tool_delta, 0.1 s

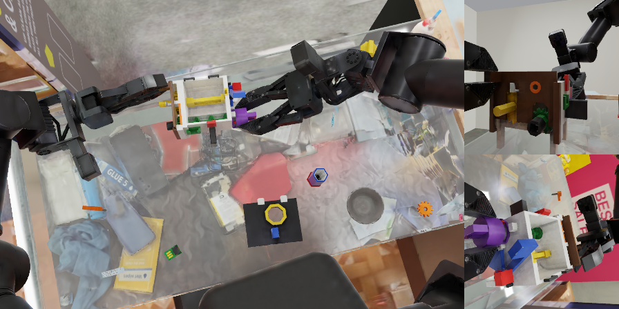R 24 911 263, -84 49 -22, -13 22 97, 39. L -141 852 316, 93 0 37, 0 100 1, 14. Camera 961, 0 98 20, 100 0 0

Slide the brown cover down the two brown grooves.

R500500500500500500461 L500506500500500500486
